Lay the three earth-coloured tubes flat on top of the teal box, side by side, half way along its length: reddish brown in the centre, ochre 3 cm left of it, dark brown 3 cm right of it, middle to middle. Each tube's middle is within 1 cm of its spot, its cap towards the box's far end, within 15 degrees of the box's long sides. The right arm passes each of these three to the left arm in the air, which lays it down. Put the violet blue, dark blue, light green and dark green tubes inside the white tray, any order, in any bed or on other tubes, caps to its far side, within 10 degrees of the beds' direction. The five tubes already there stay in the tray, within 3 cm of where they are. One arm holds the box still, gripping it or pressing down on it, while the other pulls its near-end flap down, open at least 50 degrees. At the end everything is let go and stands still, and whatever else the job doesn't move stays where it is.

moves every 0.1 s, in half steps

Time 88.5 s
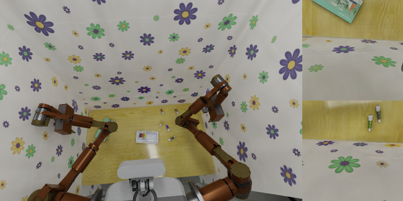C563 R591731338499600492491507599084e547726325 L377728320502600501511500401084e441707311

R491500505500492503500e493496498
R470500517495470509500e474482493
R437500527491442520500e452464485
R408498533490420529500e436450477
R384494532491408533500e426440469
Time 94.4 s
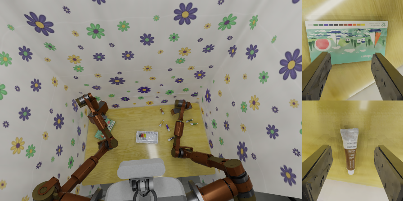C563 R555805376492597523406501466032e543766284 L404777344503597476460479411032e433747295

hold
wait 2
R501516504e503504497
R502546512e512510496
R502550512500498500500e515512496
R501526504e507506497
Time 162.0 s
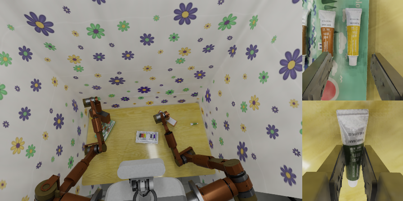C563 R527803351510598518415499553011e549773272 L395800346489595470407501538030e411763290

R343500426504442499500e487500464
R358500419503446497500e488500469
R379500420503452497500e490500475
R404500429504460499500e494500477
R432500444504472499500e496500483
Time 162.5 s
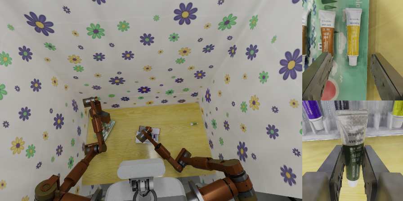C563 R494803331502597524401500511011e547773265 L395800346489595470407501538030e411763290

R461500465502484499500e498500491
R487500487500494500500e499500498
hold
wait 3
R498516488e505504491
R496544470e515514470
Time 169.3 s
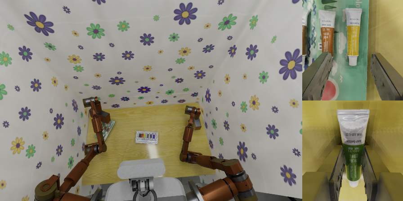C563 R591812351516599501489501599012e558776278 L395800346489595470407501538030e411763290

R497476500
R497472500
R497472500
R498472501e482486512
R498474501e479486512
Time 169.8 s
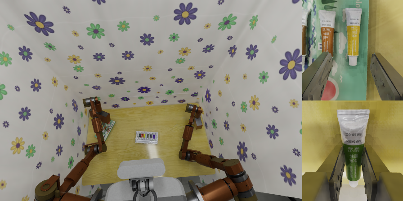C563 R592805350516599501490501599012e557774281 L395800346489595470407501538030e411763290

R496476501
R497488500
hold
hold
hold
R494498502500498500500e499500498
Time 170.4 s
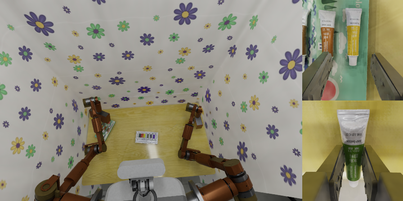C563 R591803351516599501490501599012e555773282 L395800346489595470407501538030e411763290

R477498506502490499500e497502493
R452500511502478499500e495504484
R426502511502468499500e494504479
R407500509502460499500e491504473
R390500504502454499500e490504472
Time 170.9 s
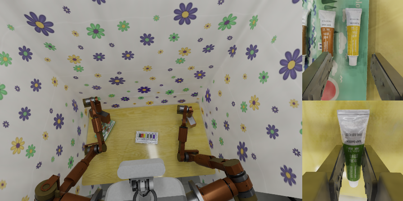C563 R573802353516598507463499593012e554774277 L395800346489595470407501538030e411763290

R375502495502448499500e490504469
R364502484500444497500e492506465
R355502470503442497500e491506463
R355500458503440497500e494506461
R360502444500442497500e495504465
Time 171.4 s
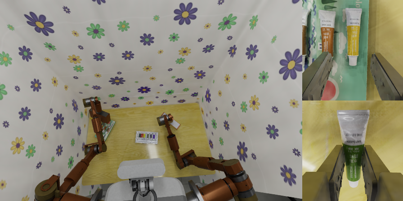C563 R535802346512598517420499560012e552775268 L395800346489595470407501538030e411763290

R366502436502444499500e496504467
R378500429502446499500e496504467
R395500428502452499500e497504471
R412500432502458499500e500502474
R429500441502466499500e499502480
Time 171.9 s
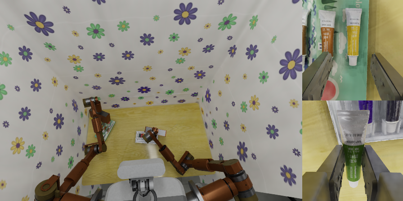C563 R506802328504597522402500518012e551776261 L395800346489595470407501538030e411763290

R451500455503476500500e502502486
R473500473502486499500e502502490
R490500490e500500497
hold
hold
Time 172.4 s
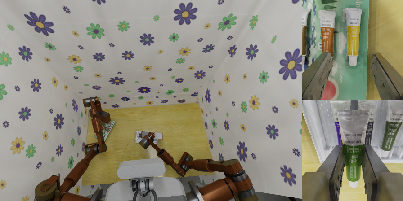C563 R500803322502597523400500509012e551776259 L395800346489595470407501538030e411763290

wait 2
R500512500e506504495
R497534500e512508490
R499538498e514508492
R500518497e509504495
hold
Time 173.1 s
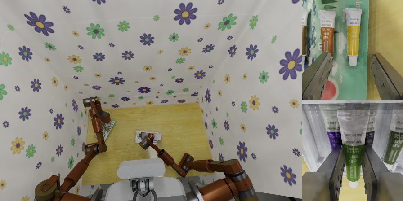C563 R500808322502597523400500509012e552777257 L395800346489595470407501538030e411763290

hold
hold
hold
R500500500498500501514
R500500500498500501507
hold
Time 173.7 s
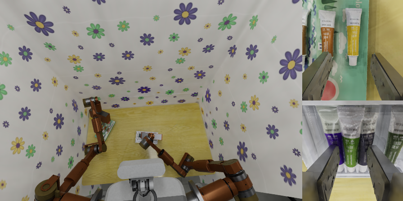C563 R499808322502597522400500508021e552777257 L395800346489595470407501538030e411763290

hold
hold
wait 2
R500488500
R500476500
R500480500
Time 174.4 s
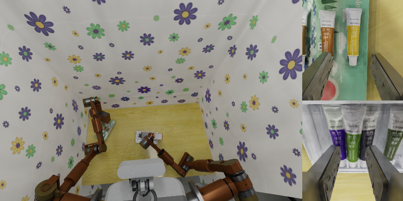C563 R500806322502598522400500508020e552777258 L395800346489595470407501538030e411763290

R500484500500500500508
R500484500500500500508e484494490
R500490503e486496489
hold
hold
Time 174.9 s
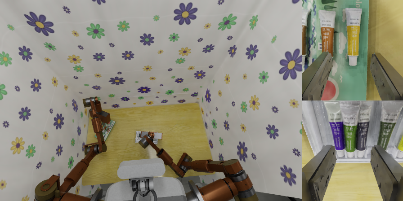C563 R499802322502597522400500508027e549776257 L395800346489595470407501538030e410763290

hold
hold
R500500500500500500473 L500500500496544485469
R500500500500500500473 L500500500490588472469
R500500500500500500493 L497500500493552485490
L497500500499508498500
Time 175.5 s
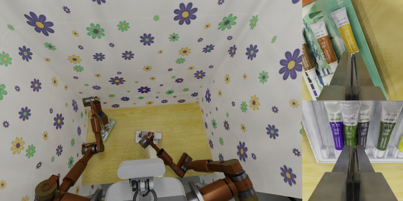C563 R499802322502597522400500508000e549776257 L395799346489595470430513570000e406764290

hold
hold
L496502501503504500500e501504494
L484508505511516507500e499516480
L473512509520530512500e499532460
L468510508525544518500e499544442
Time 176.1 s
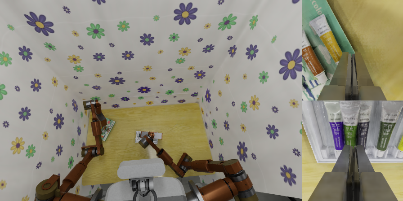C563 R499802322502597522400500508000e549776257 L391801347481596480438504579000e406767286

L468500508526554523500e499548429
L475488504526556526500e500546423
L486478501524556527500e498544422
L496470498520550525500e496536428
L500472497515538521500e498526443
